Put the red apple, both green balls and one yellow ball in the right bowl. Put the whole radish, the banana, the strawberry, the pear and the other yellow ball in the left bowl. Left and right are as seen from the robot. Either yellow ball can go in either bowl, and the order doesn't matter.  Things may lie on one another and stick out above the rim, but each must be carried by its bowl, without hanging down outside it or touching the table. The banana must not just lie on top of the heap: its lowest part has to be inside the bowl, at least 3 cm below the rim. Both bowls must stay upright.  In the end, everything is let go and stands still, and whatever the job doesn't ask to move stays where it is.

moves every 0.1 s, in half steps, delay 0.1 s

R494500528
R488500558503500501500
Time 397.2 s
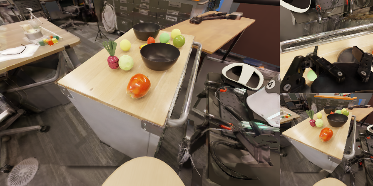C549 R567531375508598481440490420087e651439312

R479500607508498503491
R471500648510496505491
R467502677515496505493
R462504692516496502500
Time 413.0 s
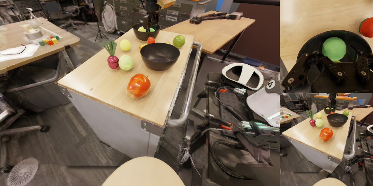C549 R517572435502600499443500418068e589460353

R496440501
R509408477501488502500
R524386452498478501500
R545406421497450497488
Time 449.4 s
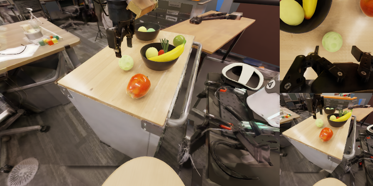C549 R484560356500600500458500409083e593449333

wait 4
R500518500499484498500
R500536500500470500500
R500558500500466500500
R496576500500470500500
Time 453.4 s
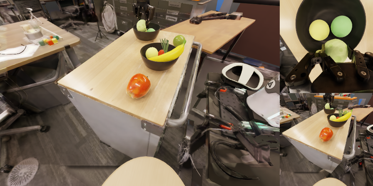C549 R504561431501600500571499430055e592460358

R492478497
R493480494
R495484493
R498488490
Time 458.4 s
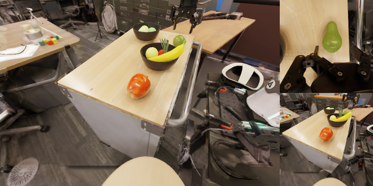C549 R554560407501600499580499440084e623438329

R499496503
hold
hold
hold
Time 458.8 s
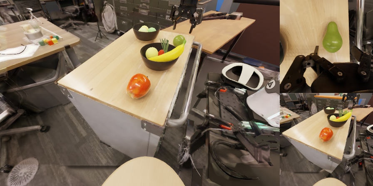C549 R554560407500600499580499440084e623438329

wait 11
R500534500
R500568500500504500500
R500588500
R500598500500508500500
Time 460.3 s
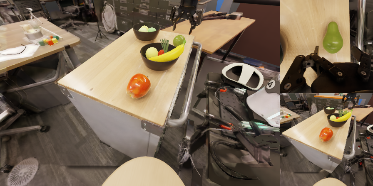C549 R554561407500600500580500440084e623438329

R498574501499508498460
R496546501499506498460
R494522502502506499460
R493510505502504499460
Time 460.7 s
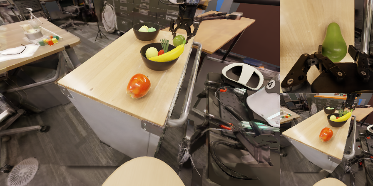C549 R555572406500600499579499439071e619440334

R495506504502504499460
R495508504502504499460
R497508503502504499460
R497508503502502499460
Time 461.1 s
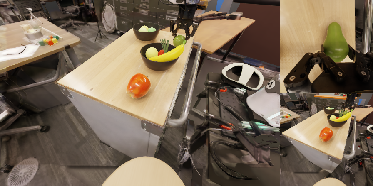C549 R554573407500600499578500438059e619440334

R498478501
R497450499
R487414488501522497490
R482382475499544498490
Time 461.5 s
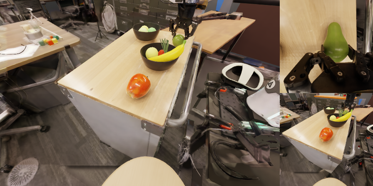C549 R553571407499600500577501436059e619440334

R473376459499568496490
R469384448499582498490
R464406439497590499490
R460426434497594497490
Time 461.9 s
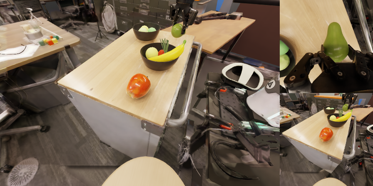C549 R548558405499600501556502417059e623438328

R458444430495596498490
R455454432495596498490
R452462431494598500490
R451466429494598500490
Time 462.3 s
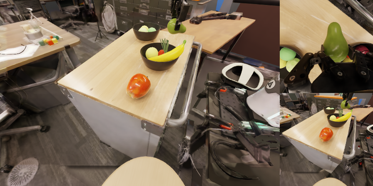C549 R539550395499600502504502400059e624438323

R450470425495598498490
R447474422495598498490
R444478421495592498490
R441482420495586498490
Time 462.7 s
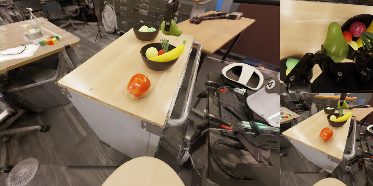C549 R531548387499600502461502408059e623438322

R461486442492558497490
R480490465492532497490
R497492486492516497490
R504492494494508496490
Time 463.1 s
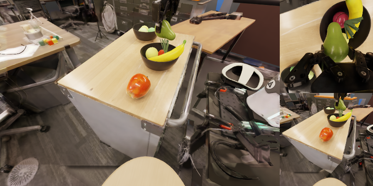C549 R523546378498600503432501426059e622438321

R506492493494504496490
R506492493494502496490
R507492495494500496490
R505494496
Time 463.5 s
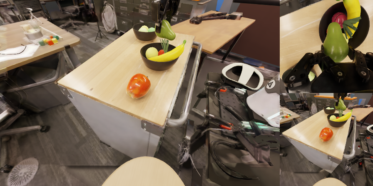C549 R523546377499600501430500429059e622438321

R501496497
hold
hold
hold
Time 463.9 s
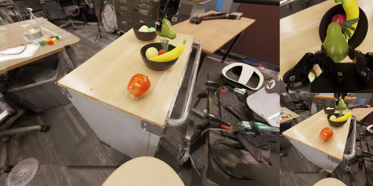C549 R524545377500600500429500429059e621438321

hold
hold
hold
hold
